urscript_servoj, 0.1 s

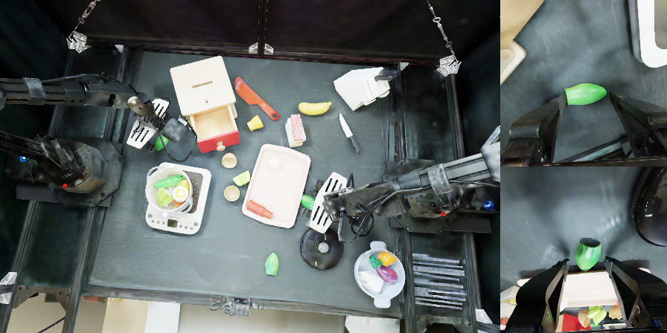R joints 14 -1 47 -18 35 -128, -38 -166 16, 13 19 -97, -92 39 -5, 46. L joints 36 -7 54 -12 44 64, 111 276 17, -14 -9 -99, -94 34 10, 61. Camera -185 -8 854, 27 2 -96, 7 -100 0
servoj([0.2473, -0.0155, 0.8215, -0.3081, 0.6113, -2.2382]) # right
rq_move(67) # right
servoj([0.6366, -0.1252, 0.9409, -0.2109, 0.7755, 1.1157]) # left
rq_move(6) # left

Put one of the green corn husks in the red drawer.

servoj([0.2523, 0.0056, 0.8277, -0.3189, 0.5840, -2.2266]) # right
rq_move(69) # right
servoj([0.5699, -0.1679, 1.0066, -0.1558, 0.6779, 1.0187]) # left
rq_move(0) # left
